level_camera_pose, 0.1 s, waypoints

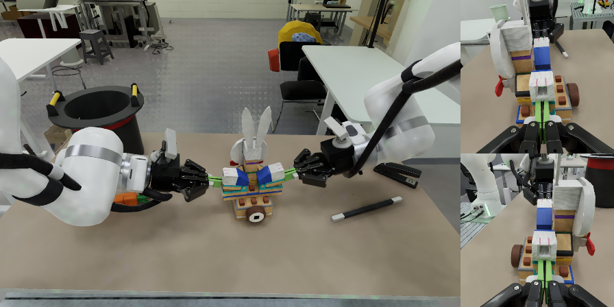R 154 459 489, -95 27 -14, -15 0 99, 0. L -27 460 462, 95 28 15, 15 0 -99, 0. Camera 562, 1 62 78, 100 -1 0
R539615372405527486485500599000 L493615365595528515515500401000

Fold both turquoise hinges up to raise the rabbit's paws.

R538613372405528485485500599000 L494613365595528513514499401000
